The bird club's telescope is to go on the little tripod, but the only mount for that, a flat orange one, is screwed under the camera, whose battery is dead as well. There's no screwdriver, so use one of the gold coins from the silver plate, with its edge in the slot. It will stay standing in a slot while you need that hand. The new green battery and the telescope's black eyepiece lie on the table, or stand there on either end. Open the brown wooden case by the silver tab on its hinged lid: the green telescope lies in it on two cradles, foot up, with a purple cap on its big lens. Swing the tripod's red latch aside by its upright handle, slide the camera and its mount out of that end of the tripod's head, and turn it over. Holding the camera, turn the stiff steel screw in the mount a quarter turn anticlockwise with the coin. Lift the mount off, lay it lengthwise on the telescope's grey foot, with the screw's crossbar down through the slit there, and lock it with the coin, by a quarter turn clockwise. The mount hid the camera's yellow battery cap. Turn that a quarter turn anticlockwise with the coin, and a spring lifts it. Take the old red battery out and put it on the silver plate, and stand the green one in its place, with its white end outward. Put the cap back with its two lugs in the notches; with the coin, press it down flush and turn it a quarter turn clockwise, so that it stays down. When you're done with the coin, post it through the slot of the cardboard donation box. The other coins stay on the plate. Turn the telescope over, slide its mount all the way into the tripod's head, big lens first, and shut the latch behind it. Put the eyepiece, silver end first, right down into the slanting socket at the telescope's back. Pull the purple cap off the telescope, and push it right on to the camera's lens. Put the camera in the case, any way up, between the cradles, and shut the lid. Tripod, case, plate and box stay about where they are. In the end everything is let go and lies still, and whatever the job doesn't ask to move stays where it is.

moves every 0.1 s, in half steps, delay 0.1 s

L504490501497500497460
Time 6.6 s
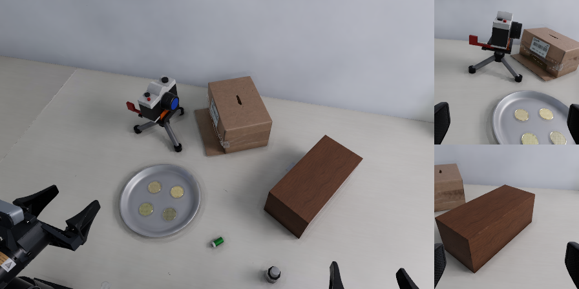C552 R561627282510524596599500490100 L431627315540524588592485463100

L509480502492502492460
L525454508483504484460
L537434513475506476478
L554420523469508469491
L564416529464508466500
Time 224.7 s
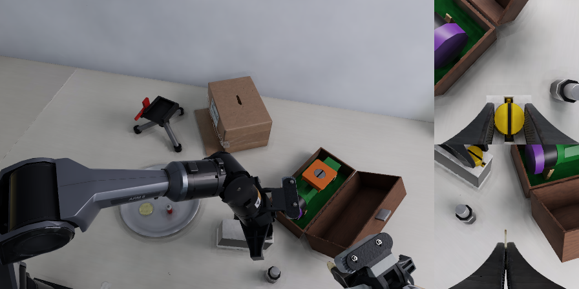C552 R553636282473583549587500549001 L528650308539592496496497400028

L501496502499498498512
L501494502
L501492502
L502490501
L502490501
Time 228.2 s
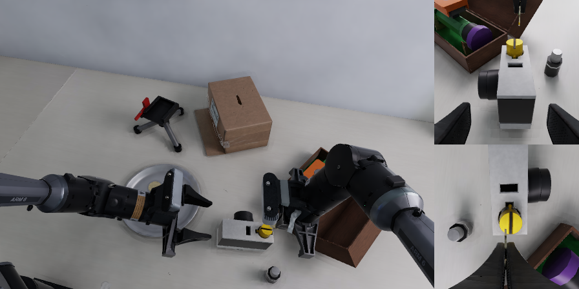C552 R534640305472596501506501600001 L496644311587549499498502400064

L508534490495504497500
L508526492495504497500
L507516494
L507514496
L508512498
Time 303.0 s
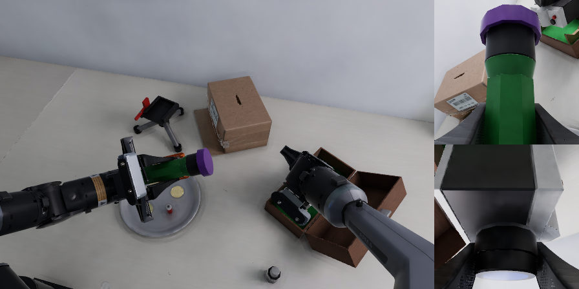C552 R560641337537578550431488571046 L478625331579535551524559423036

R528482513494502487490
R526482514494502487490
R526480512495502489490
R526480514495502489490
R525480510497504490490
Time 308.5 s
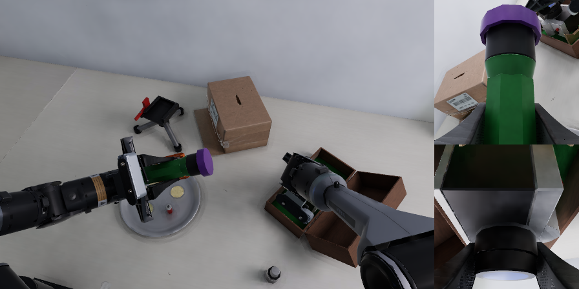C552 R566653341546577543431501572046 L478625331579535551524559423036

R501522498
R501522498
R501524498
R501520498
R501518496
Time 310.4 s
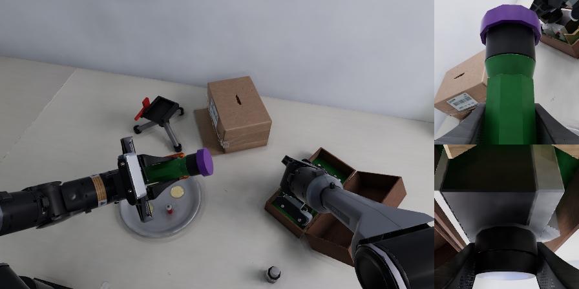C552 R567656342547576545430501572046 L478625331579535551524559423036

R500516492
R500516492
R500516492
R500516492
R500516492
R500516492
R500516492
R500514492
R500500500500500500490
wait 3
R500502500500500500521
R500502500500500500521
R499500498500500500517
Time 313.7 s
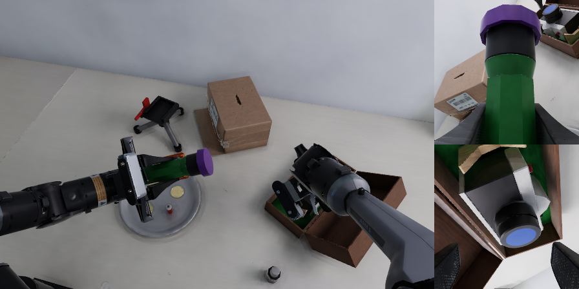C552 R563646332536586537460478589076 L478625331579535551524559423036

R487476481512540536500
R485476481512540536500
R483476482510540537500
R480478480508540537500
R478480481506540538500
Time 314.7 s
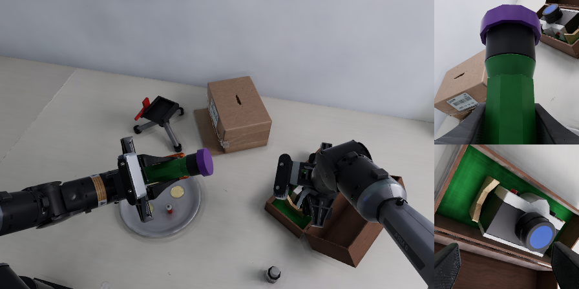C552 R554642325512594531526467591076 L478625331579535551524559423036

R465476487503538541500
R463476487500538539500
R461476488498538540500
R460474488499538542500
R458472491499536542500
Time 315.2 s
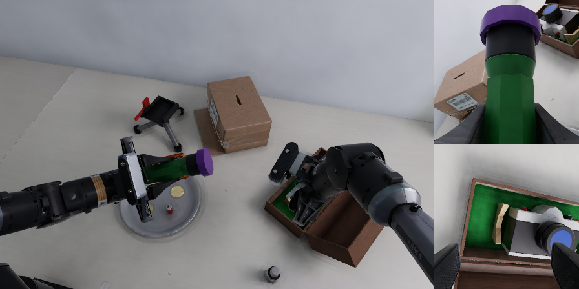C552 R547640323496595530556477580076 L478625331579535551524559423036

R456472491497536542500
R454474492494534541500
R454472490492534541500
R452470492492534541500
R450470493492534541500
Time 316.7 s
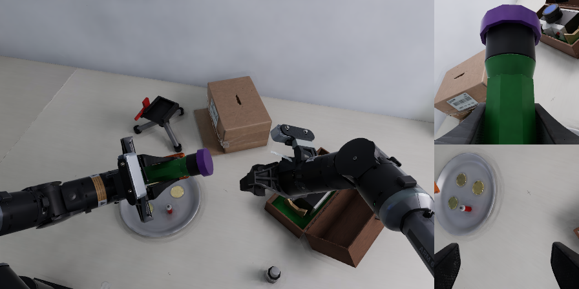C552 R520628322445578530584551518076 L478625331579535551524559423036

R453462504478524543500
R453460504478524543500
R453458502478522543500
R451456503478520543500
R453454504476520544500
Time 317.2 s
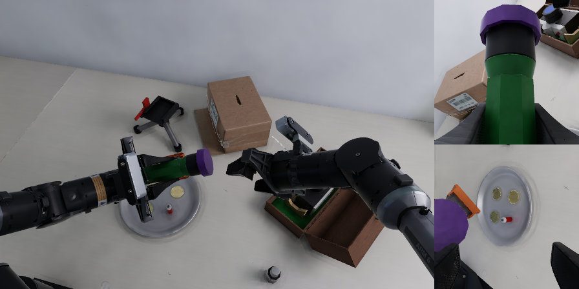C552 R512622324432566531568573494076 L478625331579535551524559423036

R453454504477518545500
R458454505476518544500
R460452506478516543500
R468458504482512534500
R473464501488506526500
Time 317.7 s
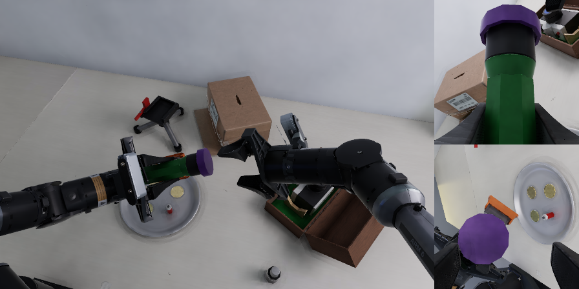C552 R507615327421552533544585471076 L478625331579535551524559423036

R481474497494502516500
R484478496499498511500
R486482493502496508500
R488484493502496506500
R488484493503496505500
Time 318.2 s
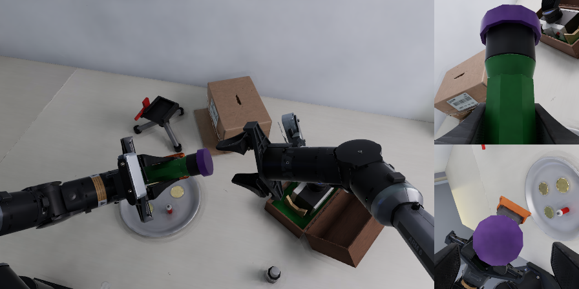C552 R505614328419548534536586465076 L478625331579535551524559423036

R488484493503494505500
R488484493503494505500
R488482493503494505500
R488482495503494503500
R488482495505496503500
R488482495505496505500
R488482495505496503500
R491482496505496503500
R491482496505496503500
R491482496505496503500
R491482496505496503500
R491482496505496503500
R491484496505496503500
R493484498505496503500
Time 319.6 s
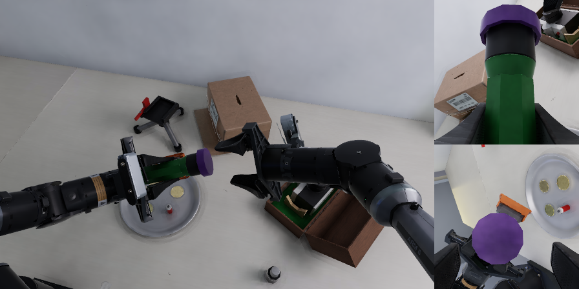C552 R505614328419548533536586464076 L478625331579535551524559423036

R495486497
R496488499
R498490499
R498490499
R498490499
R498490499
R492492502
R487494506503498503500
R478502510501498504500
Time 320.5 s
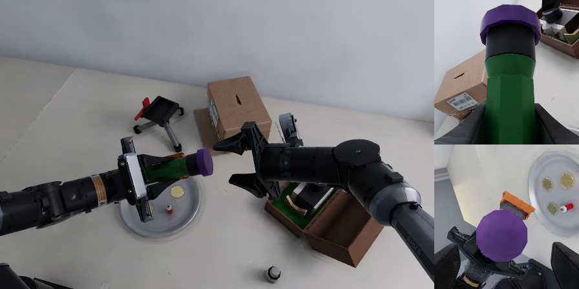C552 R504612327418546533535587466076 L478625331579535551524559423036

R473510515500498506500
R477514514
R480514518
R484512517501500502500
R484512519
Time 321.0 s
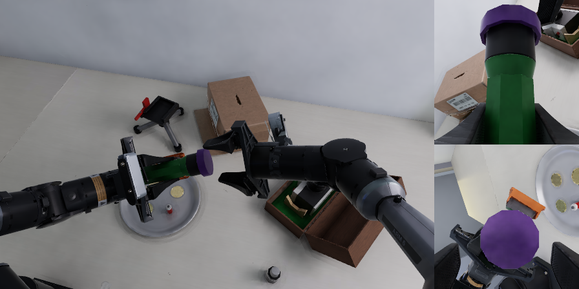C552 R498613329415543531533588467076 L478625331579535551524559423036

R486512518
R490512515498502501500
R490512515
R489512513499502502500
R491510513
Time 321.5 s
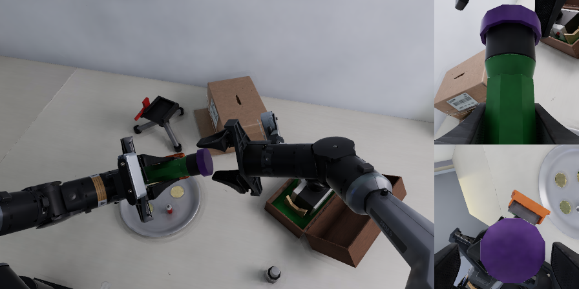C552 R496615330414542530532589466076 L478625331579535551524559423036

R497508511
R500506508
R502506508
R502506508
R502506508
R502506508
R502506506
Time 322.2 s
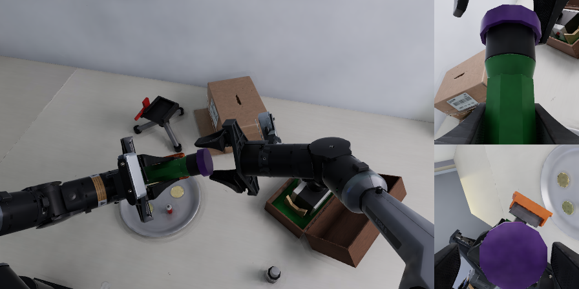C552 R495615331414541530531589466076 L478625331579535551524559423036

R501504504
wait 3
R501502502
R499504502499500498500
R499506502
R499508502499500496500
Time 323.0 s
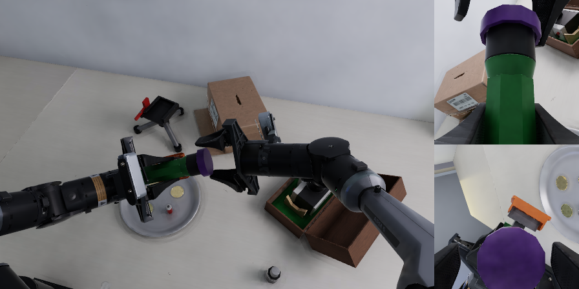C552 R495616332414542531531589466076 L478625331579535551524559423036

R501508502
R501508502
R500508500
R501506498
R501504498498500499494
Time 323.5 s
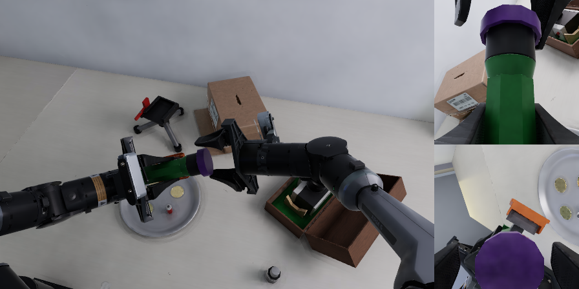C552 R495617333415542531532588466076 L478625331579535551524559423036

R501504498498500499494
R501504498498500499488
R501504498498500499488
R501504498498500499488
R501504498498500499488
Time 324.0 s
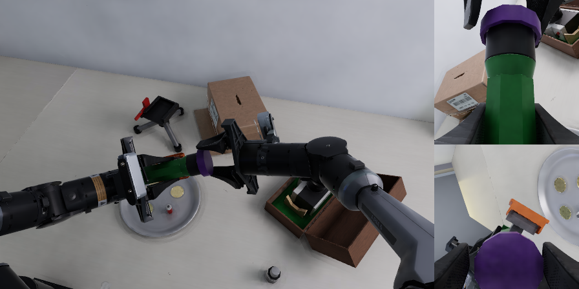C552 R495617333415543531532588466058 L478625331579534551524559423036

R499502498499500498488
R499500498500500500488
R500500500500500500494
R500500500500500500494
R499500498500500500494
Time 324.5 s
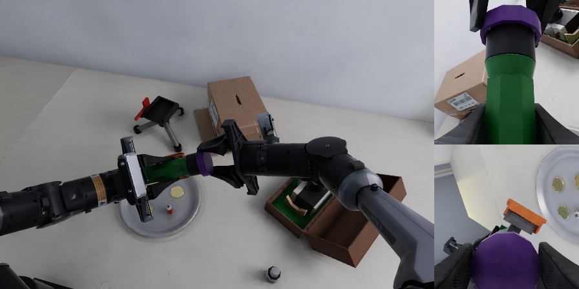C552 R495617332415543530532588465054 L478625331579534551524559423036

R499500498500500500504
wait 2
R504498501
R509498502
R515496502
R518494499
R527490501
R533486499
R529488500
R525488500
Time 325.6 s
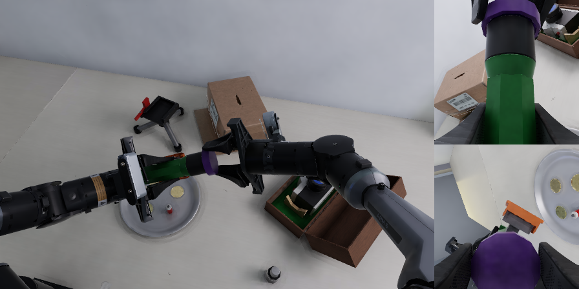C552 R498617333415544530533588464054 L478625331579535551524559423036

R520486497
R520482497
R520480497
R520480497
R518482497
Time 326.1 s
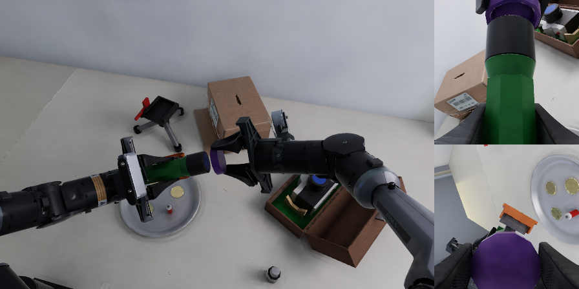C552 R502616333416544530533587464054 L478625331579535551524559423036

R514484498
R508486498
R505488497
R503488497
R503488497
R503488497
R503488497
R503488497
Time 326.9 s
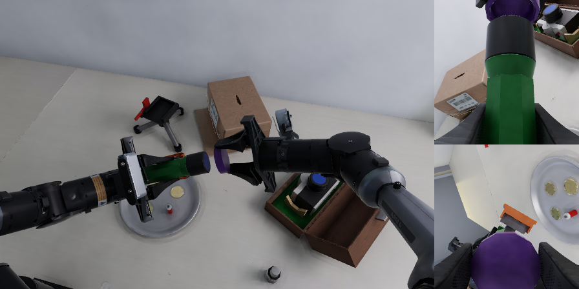C552 R503615333415544530533587464054 L478625331579535551524559423036

R503490497
R504494499
hold
hold
hold
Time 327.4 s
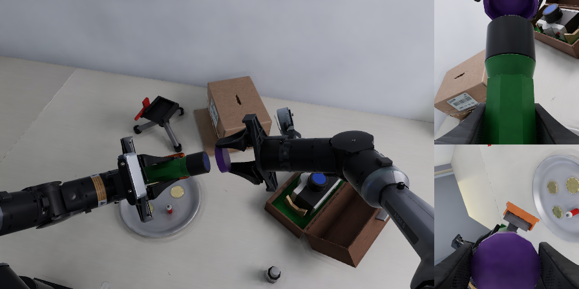C552 R504614333415543530532588465054 L478625331579535551524559423036

hold
R506502498503500495500
R512506499508498490500
R529516499513496478500
R543526499518494468500
R556532501522494459500 L495500512498494501490
R563534504525494454500 L490498525498490501490
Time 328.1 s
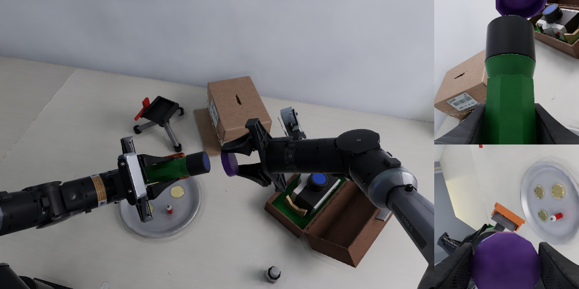C552 R508616331419551530543585471054 L478625331579535551524559423036

R568536505525492454500 L479492551494478500490
R568536507525492454500 L468490573490468501490
R552526507518494466500 L471496562490472501490
R552528507516494467500 L466500565485468500490
R557530505515494465500 L460500569484464500490
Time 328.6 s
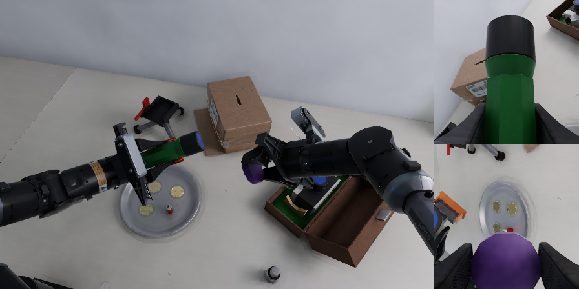C552 R520623330434568533568572487054 L474622341570535562537556426036

R552526507515494469500 L465500561484468500490
R560530507513492465500 L459500565481466499490
R568536507514490461500 L454500568479462497490
R553530506512494468500 L462502552483470498490
R562532506512492466500 L459504548481468499490
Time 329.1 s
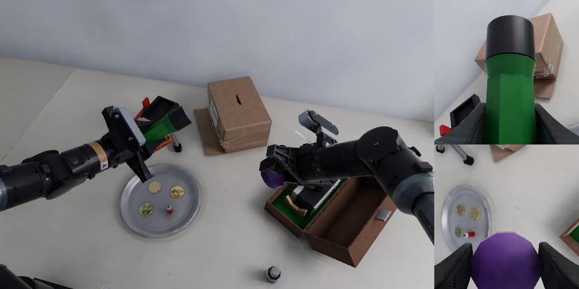C552 R530628330447577535582558496054 L467621352557540572553548431036

R570538506511490462500 L456506551477466498490
R557532505508492469500 L463508541481474499490
R561536504505490465500 L463510539479474497490
R569540504504488462500 L461514539474470495490
R559536505504490468500 L468514534479476497490
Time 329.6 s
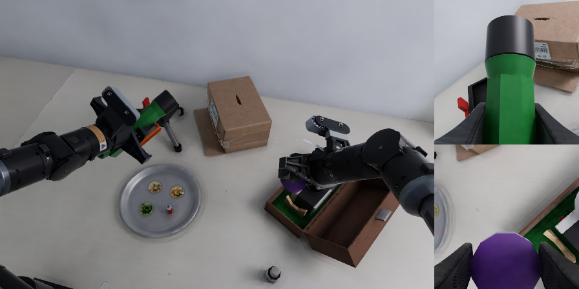C552 R541633330462586535592539505054 L460620361543548576568538437036

R566538505503488466500 L465518530477476498490
R572542506503484464500 L463520531472474495490
R559538505502486470500 L469518525474478497490
R563540504501486467500 L471522522472478495490
R565540503499484467500 L472528520469478494490
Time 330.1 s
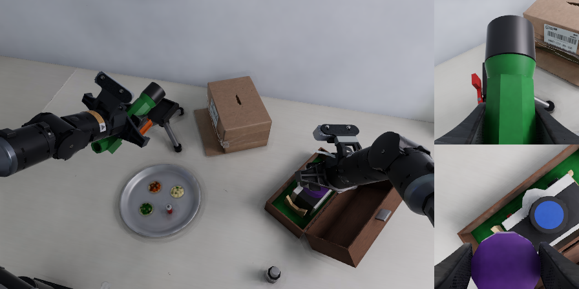C552 R554639330478591534597518514054 L454622367532558575581525446036

R551534503499488473500 L479524514474482495490
R542528503500490477500 L478528512471482493490
R534524503499490482500 L478532512466478490490
R524520504501494487500 L481536513462476489490
R516516504500496492500 L485538512460474488490
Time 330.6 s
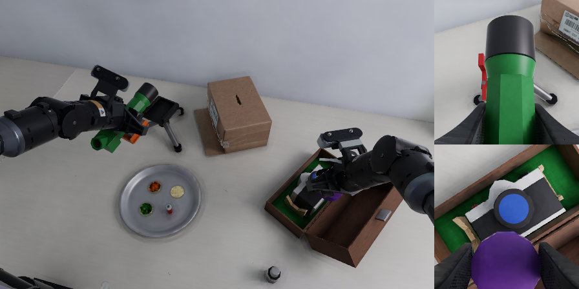C552 R563643330491594532597502522054 L449627371525571566590508457036

R507512504 L493534512468478490490
R503512503 L499530513480482493490
R503512505 L503524510487486497490
R503512505 L503522510491488498490
R503512503 L502516506492492502490
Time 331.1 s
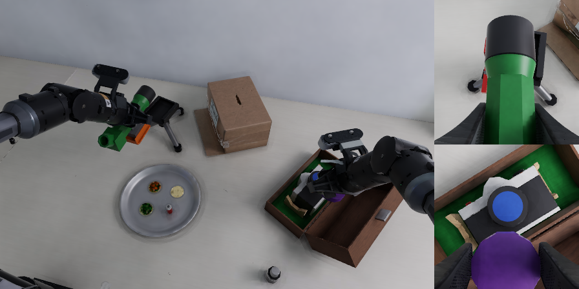C552 R563644330492594532597501522054 L449631374522577560595497469036

R503510503 L503516505495494503490
R503510503 L504514507497494503490
R503510505 L504514507497496505490
R503510505 L502512506
R503510505 L501506502
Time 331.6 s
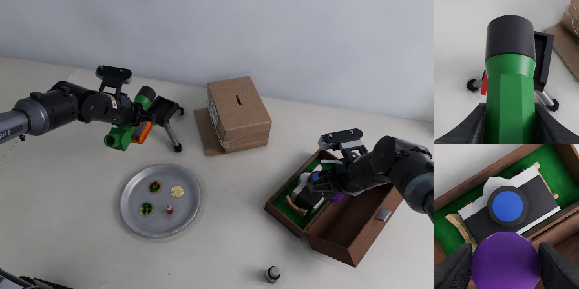C552 R563644330492594532597501522054 L450633376519578559597495474036

R503510503
R503510503
R501510504
R501510502
R501510502 L500504500
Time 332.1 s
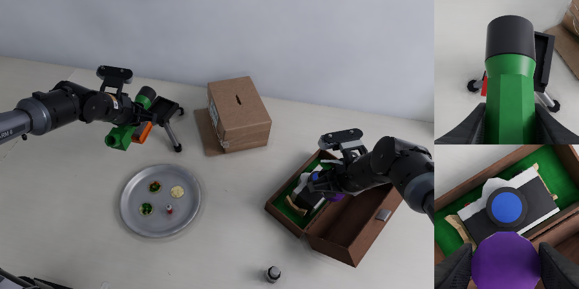C552 R563644330492594532597501522054 L450633376519578559597496474036

R501508502 L499506498
R501508502 L499504498
R501508502 L499504496
R501508502 L499504496
R501508502 L497504497
R501506502 L497504497
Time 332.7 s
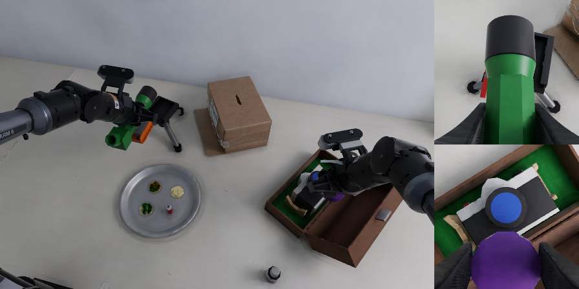C552 R564644330492594532597501522054 L450633376519578559596497474036

R500504500 L497504497
L497504497
L497504497
L498504499
hold
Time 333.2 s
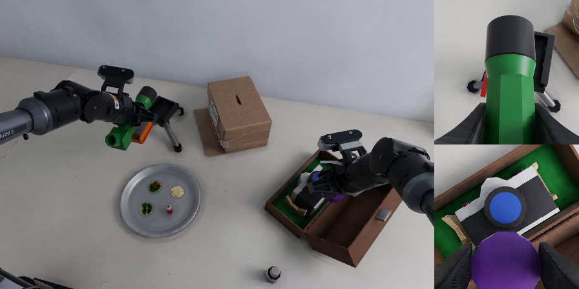C552 R564645330492594532597500523054 L450633376518579559596497474036

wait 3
R495502505
R492502510500496500500
R490504523
R489502536502494501500
R487502545504494501500
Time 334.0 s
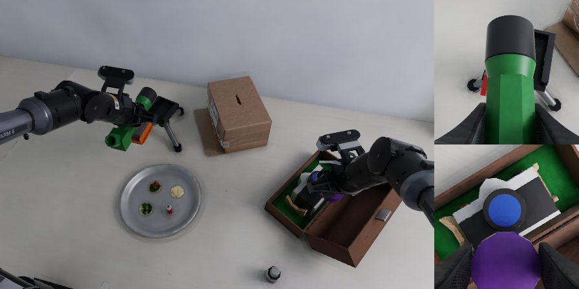C552 R564646333492595532597500524054 L450634376518579559596497474036

R485500543504494501500
R485500537
R486500533
R489500528503498503500
R490500525
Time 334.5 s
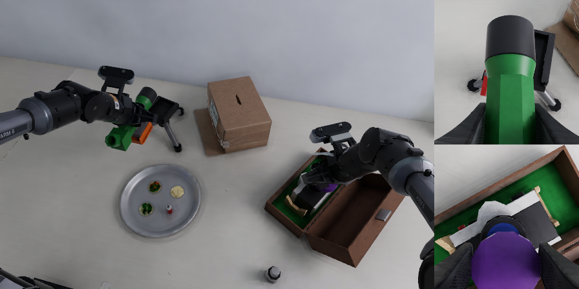C552 R562648338492594532596499527054 L450634376518579559596497474036

R491498521
R490502517
R490504515503498503500
R491504513
R492502510
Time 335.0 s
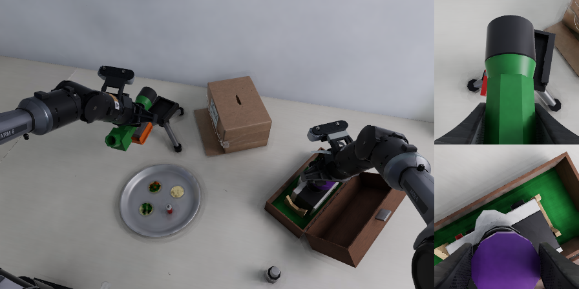C552 R562650341491594532596500528054 L450634376518579559596497474036

R492498508
R493498506
R493498504
R493498504
R493498504
R493498504
R493498504
R495498503
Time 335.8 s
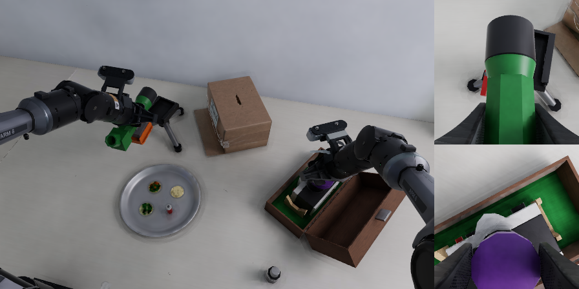C552 R562650341490594533596500528054 L450634376518579559596497474036

R495498503
R497498503
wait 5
R500500500
R500502500
R499504502
R499506502
R499508502
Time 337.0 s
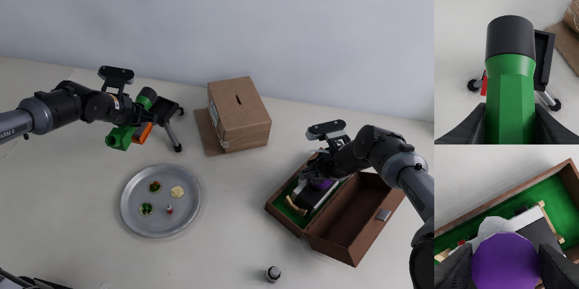C552 R561650342489594533596501528054 L450634376518579559596497474036

R501508502
R501510502
R500516500
R500518500
R502522501
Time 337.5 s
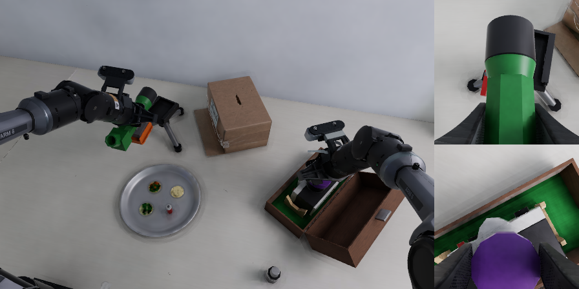C552 R561652342489594533596501528054 L450634376518579559596497474036

R502526501
R502524501
R502526499
R501526498
R500500500500500500500
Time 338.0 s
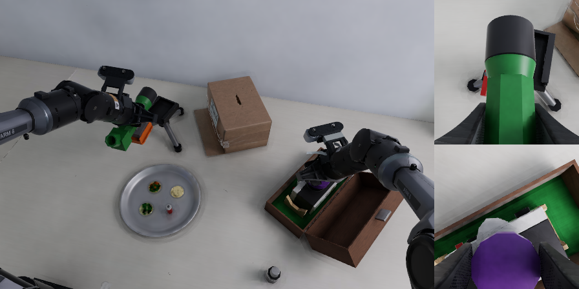C552 R561653343489593534596501528054 L450634376518579559596497474036

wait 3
R499506498
R499506498
R504510499
R506514498
R505520497
R503524497
R503528495
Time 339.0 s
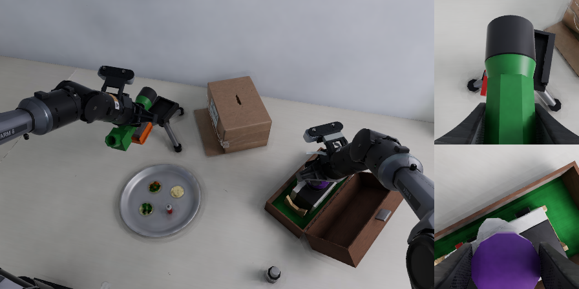C552 R561653343489593534596500529054 L450634376518579559596497474036

R503532495
R505536495
R505540495
R500500500500500500500
hold
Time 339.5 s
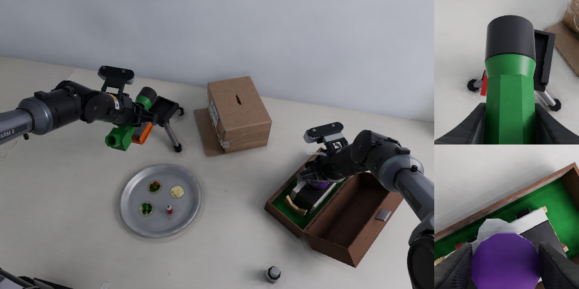C552 R561653343489593536596500530054 L450634376518579559596497474036

R500506500
R502506499
R504504499500500500519 L503500503
R504506499500500500519 L505500509
R502504499500500500511 L509500516
L512500522
